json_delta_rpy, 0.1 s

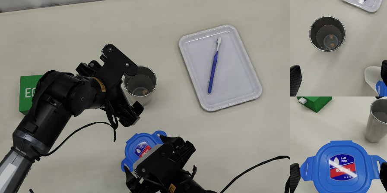R 184 1 195, 60 40 -69, 55 -83 -1, 99. L 321 40 246, 26 -35 -90, -80 -60 0, 99. Camera 90 17 914, 31 -4 -95, -13 -99 0

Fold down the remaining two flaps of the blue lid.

{"right": {"position": {"x": 3.6, "y": 0.4, "z": -0.2}, "grip": 1.00}, "left": {"grip": 1.00}}
